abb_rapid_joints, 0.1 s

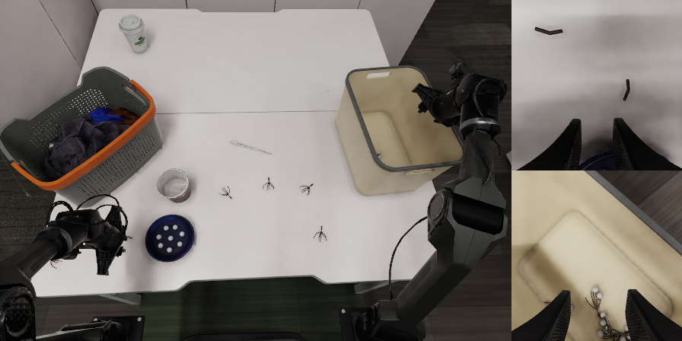R joints -21 119 -119 -2 65 21, 494 -501 256, 46 -18 -87, -64 -75 -18, 39. L joints 4 88 -32 0 33 -83, 219 319 63, 9 0 -100, 99 -6 9, 23. Camera -2 -2 866, 48 -5 -88, -3 -100 3
T_ROB_R: MoveAbsJ [-21.4,118.9,-119.0,-1.9,64.6,21.2], vmax, fine, tool0;
T_ROB_R: g_MoveTo 38.9;
T_ROB_L: MoveAbsJ [4.2,87.6,-31.5,0.0,33.4,-82.8], vmax, fine, tool0;
T_ROB_L: g_MoveTo 23.2;

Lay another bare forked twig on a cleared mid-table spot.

T_ROB_R: g_MoveTo 40.1;
T_ROB_L: MoveAbsJ [23.6,96.2,-39.0,-0.1,36.5,-86.5], vmax, fine, tool0;
T_ROB_L: g_MoveTo 23.5;
